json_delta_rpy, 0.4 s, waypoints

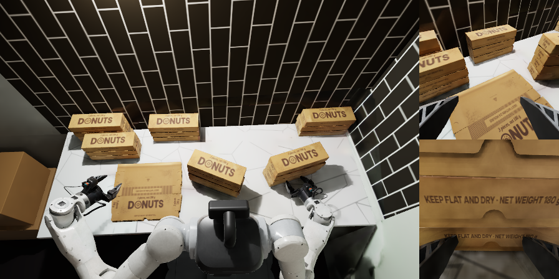R 358 -393 28, 88 28 -39, 31 -95 0, 80. L 261 502 277, 71 -40 -57, -49 -87 1, 80. Camera -141 44 1348, 50 2 -87, 0 -100 -2

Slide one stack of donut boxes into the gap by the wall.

{"right": {"position": {"x": 25.0, "y": 5.1, "z": 0.0}, "rotation": {"roll": 0.2, "pitch": -0.1, "yaw": -1.2}}}
